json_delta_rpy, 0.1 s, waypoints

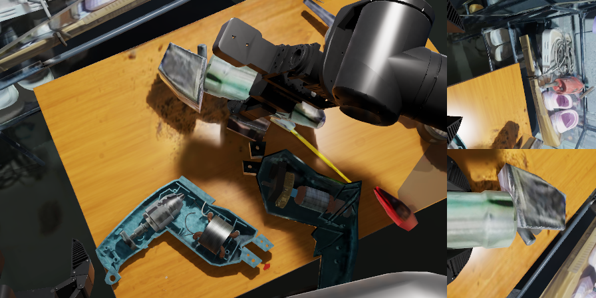R 441 -105 63, 36 32 -88, 78 -63 9, 64. L 276 233 148, 83 -12 -55, -15 -99 -2, 94. Camera 152 11 905, 23 -7 -97, -28 -96 0

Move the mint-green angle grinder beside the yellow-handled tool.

{"right": {"position": {"x": -12.6, "y": -69.8, "z": 10.4}, "rotation": {"roll": 1.5, "pitch": -1.2, "yaw": -14.9}, "grip": 0.24}}
